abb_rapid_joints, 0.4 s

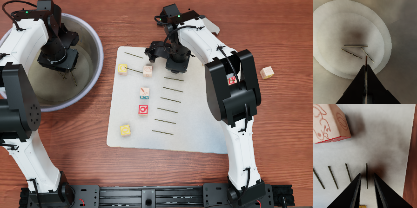R joints 22 136 107 -62 0 -55, 418 -89 16, -2 -1 -100, 97 -25 -2, 26. L joints 3 119 91 -62 -2 16, 389 272 67, -2 3 -100, -24 -97 -2, 4. Camera 16 -7 856, 31 -1 -95, -1 -100 1
T_ROB_R: MoveAbsJ [22.2,136.0,106.6,-61.8,0.0,-54.6], vmax, fine, tool0;
T_ROB_R: g_MoveTo 26.1;
T_ROB_L: MoveAbsJ [2.7,119.4,90.7,-62.1,-2.0,16.3], vmax, fine, tool0;
T_ROB_L: g_MoveTo 3.7;

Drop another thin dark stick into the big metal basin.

T_ROB_R: MoveAbsJ [22.2,136.1,106.7,-61.6,0.0,-54.6], vmax, fine, tool0;
T_ROB_R: g_MoveTo 0.0;
T_ROB_L: MoveAbsJ [4.2,119.0,94.1,-63.5,-1.7,19.5], vmax, fine, tool0;
T_ROB_L: g_MoveTo 27.6;
